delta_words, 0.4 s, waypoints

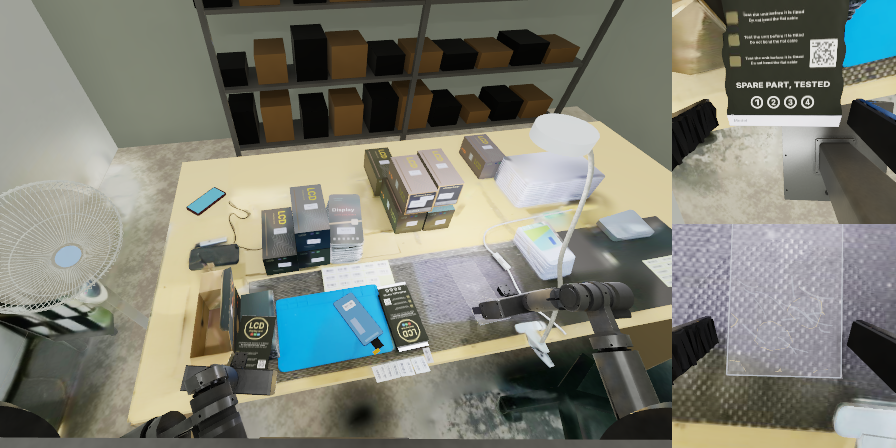R 460 854 453, -9 91 41, 97 0 23, 96. L -211 797 234, -6 96 28, 100 7 -3, 96. Base. Camera 891, 0 74 68, 100 0 0

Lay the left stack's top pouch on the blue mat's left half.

R left 51 up 26 near 41 tipnear 6 cw 1 tipright 1 L left 1 down 14 B500500500
